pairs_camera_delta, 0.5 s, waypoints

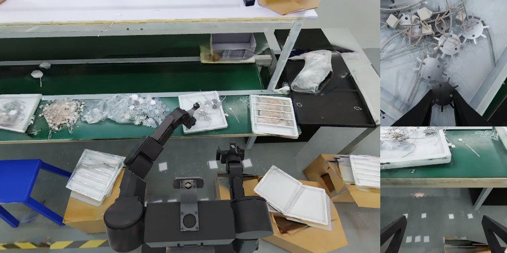R 208 117 1222, -4 -53 84, 100 -3 3, 99. L 11 -23 1292, 37 21 90, 68 60 -42, 26. Camera 1083, 0 -56 -83

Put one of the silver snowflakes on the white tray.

L: position x=+0 y=-5 z=-6 grip=+15
